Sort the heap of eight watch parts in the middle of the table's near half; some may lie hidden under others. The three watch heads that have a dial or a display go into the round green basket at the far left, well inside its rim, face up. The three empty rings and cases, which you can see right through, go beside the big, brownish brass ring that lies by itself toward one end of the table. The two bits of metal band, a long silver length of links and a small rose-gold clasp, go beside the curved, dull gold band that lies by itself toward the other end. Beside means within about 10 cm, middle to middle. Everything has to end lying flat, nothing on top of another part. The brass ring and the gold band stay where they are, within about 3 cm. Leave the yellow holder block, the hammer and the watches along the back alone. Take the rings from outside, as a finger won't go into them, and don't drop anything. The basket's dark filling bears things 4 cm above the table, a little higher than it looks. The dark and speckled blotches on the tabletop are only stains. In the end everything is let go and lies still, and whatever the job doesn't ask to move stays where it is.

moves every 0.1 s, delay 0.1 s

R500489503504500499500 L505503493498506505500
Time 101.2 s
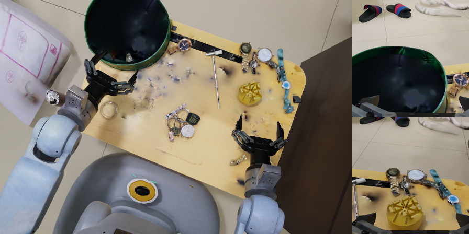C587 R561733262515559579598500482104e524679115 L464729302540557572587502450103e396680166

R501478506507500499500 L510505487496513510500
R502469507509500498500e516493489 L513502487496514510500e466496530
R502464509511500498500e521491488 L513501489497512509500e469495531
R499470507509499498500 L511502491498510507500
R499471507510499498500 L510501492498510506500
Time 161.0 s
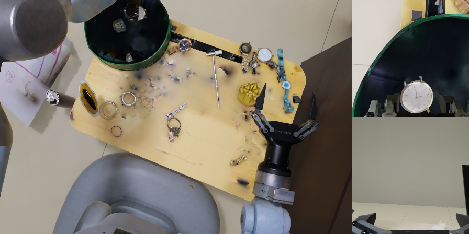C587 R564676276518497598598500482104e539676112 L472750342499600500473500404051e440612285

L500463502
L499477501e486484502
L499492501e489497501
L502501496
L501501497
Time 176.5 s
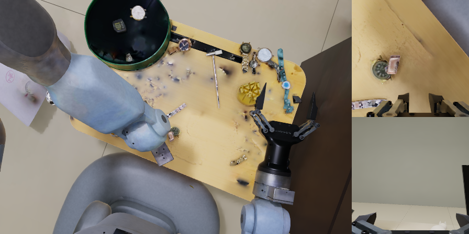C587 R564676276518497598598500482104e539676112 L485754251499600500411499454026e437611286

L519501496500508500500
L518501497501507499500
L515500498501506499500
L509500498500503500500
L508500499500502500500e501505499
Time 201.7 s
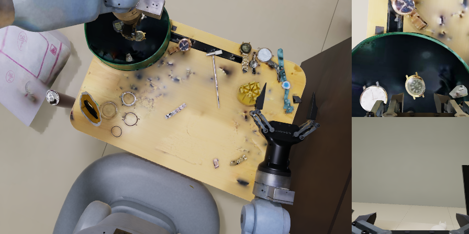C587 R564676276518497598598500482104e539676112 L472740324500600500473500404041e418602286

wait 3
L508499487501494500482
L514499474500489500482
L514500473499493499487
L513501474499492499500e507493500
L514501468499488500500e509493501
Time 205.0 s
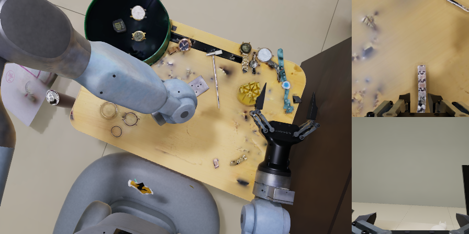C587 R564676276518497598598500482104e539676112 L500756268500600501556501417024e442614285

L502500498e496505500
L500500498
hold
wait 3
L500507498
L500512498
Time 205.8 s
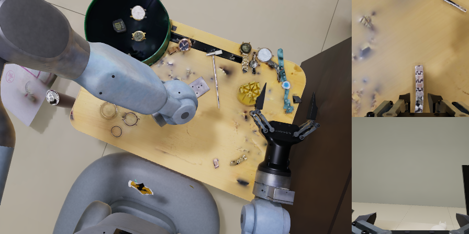C587 R564676276518497598598500482104e539676112 L501756267500600501556501417024e441615285

L501512499
L501510500499500501500
L500507500e497510499
L500507501e494511499
L500507500
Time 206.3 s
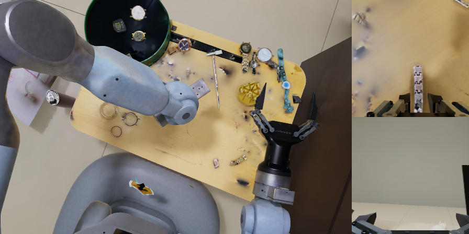C587 R564676276518497598598500482104e539676112 L501761266499600500555500417024e442619284

L500508501
L500507501
L500505500
L501502500
hold
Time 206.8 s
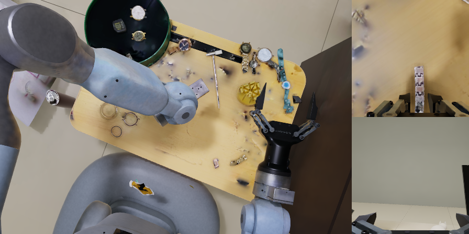C587 R564676276518497598598500482104e539676112 L500763267499600500556500417024e441622284

hold
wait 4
L500500500500501500475
L500500500500501499475
L500500500500500500486
L499500500500499500486
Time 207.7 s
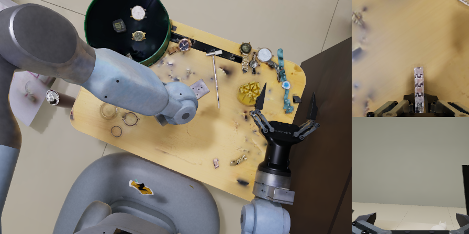C587 R564676276518497598598500482104e539676112 L501763266500600500555500416014e441622284

L499500501500500500486
L499493500
L499486500
L499479501
L501475501
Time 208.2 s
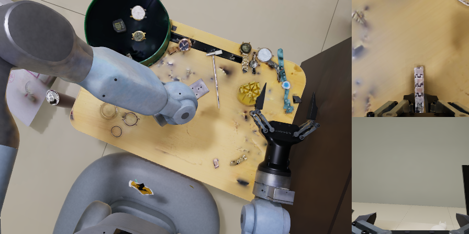C587 R564676276518497598598500482104e539676112 L500761266500600499555500417014e441621284

L501483501
L501493501
hold
hold
hold
hold
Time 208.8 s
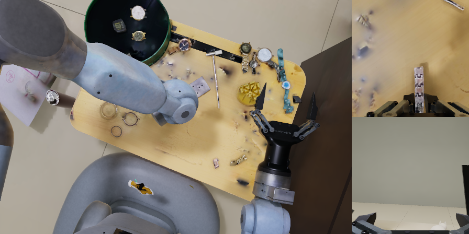C587 R564676276518497598598500482104e539676112 L501755266500600500555500416014e440617285

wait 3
L513499491
L525499482500500499490
L522500485
L519501486499500498490
L525500483e509515495
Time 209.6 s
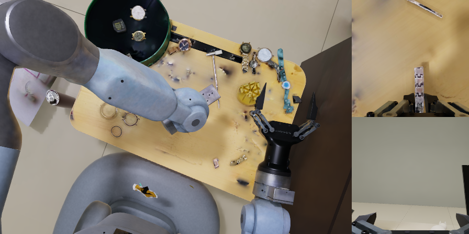C587 R564676276518497598598500482104e539676112 L508754261501600499555499416014e445618284

L532499477499500497490e512519494
L532501475498500497490
L530502478499500497490
L531503478
L518502487e504520494
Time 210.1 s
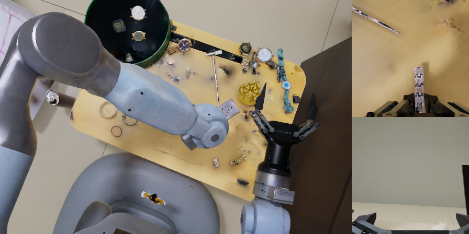C587 R564676276518497598598500482104e539676112 L522754251505600498555496416014e452625281

L520503487499500498490e501524493
L523506483498499498490
L524505481499500498490
L514503489
L510506493e499519493
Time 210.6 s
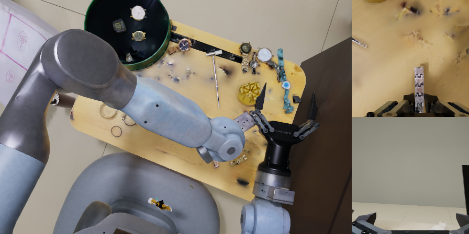C587 R564676276518497598598500482104e539676112 L532756244508600497554493416014e457633277

L511508493500499499490e498523492
L511509489
L509508493
L507506495499500499490
L504506497e496514495
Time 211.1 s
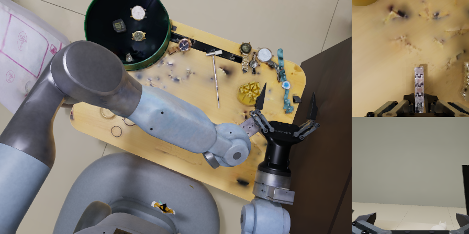C587 R564676276518497598598500482104e539676112 L537759241509600497555493417014e458639274

L502507499e495515495
L500509497
L500509499
L501507499
L500504498
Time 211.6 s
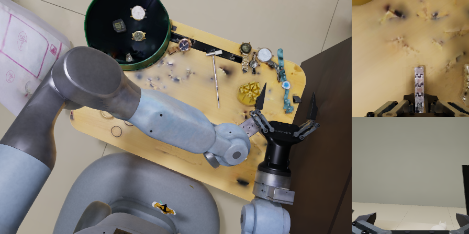C587 R564676276518497598598500482104e539676112 L538762241510599496555492417014e457644272

L500502498e498506498
L500502498e498505498
L500502498
hold
hold
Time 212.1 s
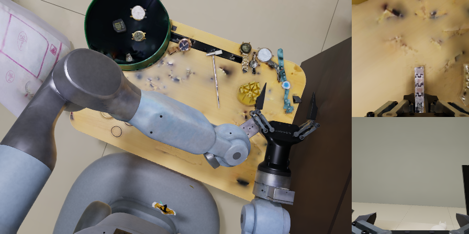C587 R564676276518497598598500482104e539676112 L538762240509599496555491417014e456645271

L500501500500500500514
L500500500500500500511
L500500500500500500508
hold
hold
hold
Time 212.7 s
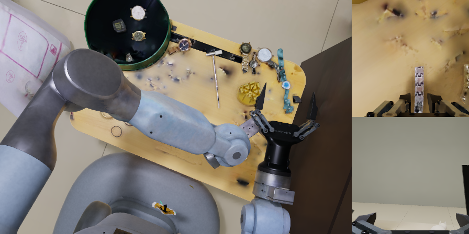C587 R564676276518497598598500482104e539676112 L538763240509599496555491417023e456645271

hold
L499492500
L498483500
L499471501
L499465502
L499463502
L500478501
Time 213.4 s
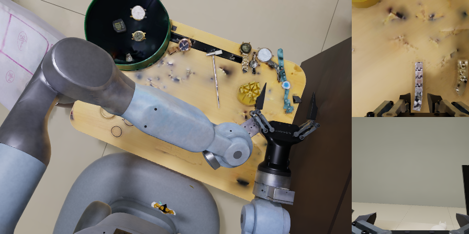C587 R564676276518497598598500482104e539676112 L536751240509600496555492417023e454640275

L502492500
hold
hold
L487499504500500500536
L475498509500500500536
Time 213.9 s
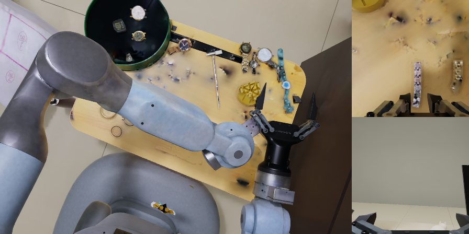C587 R564676276518497598598500482104e539676112 L536747241509599496555491417028e452638276

L481499508500500500526
L485496504500500500509
L484493505
L483494507
L486495505
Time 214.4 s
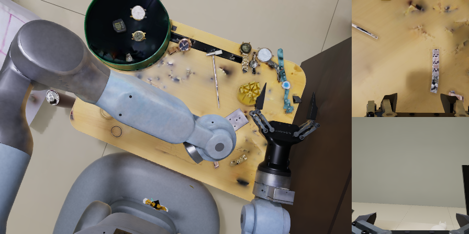C587 R564676276518497598598500482104e539676112 L526746245509599496555491417059e443635280

L492497502
L489494504
L483490507
L487493506e491485506
L496497500e500490503
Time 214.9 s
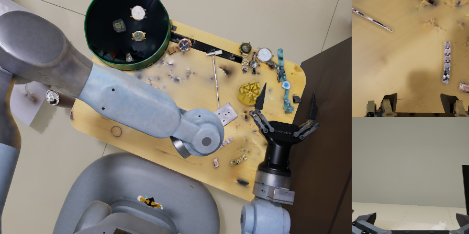C587 R564676276518497598598500482104e539676112 L520743247509599496555492417059e437632282

hold
hold
hold
hold
hold
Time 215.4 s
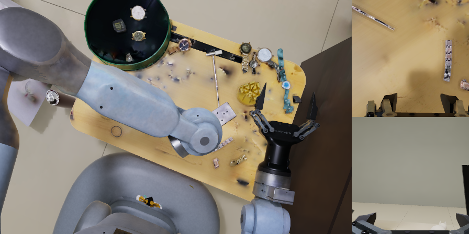C587 R564676276518497598598500482104e539676112 L519742248509599496555492417059e437630283

hold
hold
hold
hold
hold
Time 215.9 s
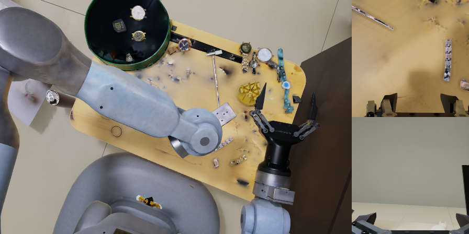C587 R564676276518497598598500482104e539676112 L519742247509599496555492417059e437630283

hold
hold
hold
hold
hold
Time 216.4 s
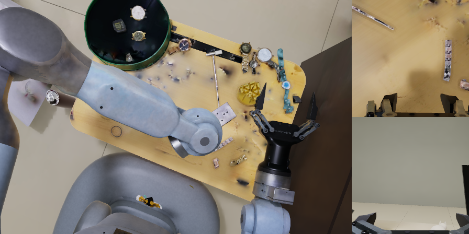C587 R564676276518497598598500482104e539676112 L519742247509599496555492417059e437630283

done
